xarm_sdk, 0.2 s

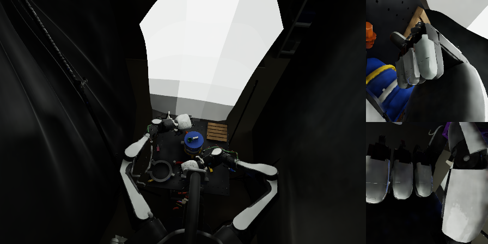R 279 25 23, -51 0 -86, 39 -89 -23, 6, tips 39 88 65, 40 56 69, 22 74 4, 36 74 -10, 49 73 -28. L 589 67 54, -1 -28 -96, 54 -81 23, 36, tips 24 -101 85, 23 -38 86, 23 -73 23, 40 -70 13, 57 -68 2. Camera -108 38 1168, 56 4 -83, 11 -99 3
right.set_servo_cartesian([279.0, 25.0, 22.9, -164.9, 26.9, 30.3])
right.set_gripper_position(56)
right.move_thumb(38.8, 88.4, 65.4)
right.move_index(40.4, 56.5, 69.2)
right.move_middle(22.2, 74.1, 4.0)
right.move_ring(36.3, 73.5, -10.5)
right.move_little(48.7, 72.9, -27.9)
left.set_servo_cartesian([588.9, 67.1, 53.7, 166.6, 8.9, 31.7])
left.set_gripper_position(330)
left.move_thumb(23.5, -101.4, 84.6)
left.move_index(23.0, -37.7, 86.3)
left.move_middle(23.3, -72.7, 22.8)
left.move_ring(39.5, -70.1, 12.5)
left.move_little(56.7, -67.6, 2.0)

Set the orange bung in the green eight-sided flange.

right.set_servo_cartesian([277.7, 25.9, 20.9, -164.4, 27.2, 30.7])
right.set_gripper_position(0)
right.move_thumb(38.8, 88.5, 65.4)
right.move_index(40.4, 56.4, 69.2)
left.set_servo_cartesian([588.8, 67.0, 53.6, 166.7, 8.9, 31.7])
left.set_gripper_position(305)
left.move_thumb(23.4, -102.2, 84.8)
left.move_index(23.0, -37.0, 86.5)
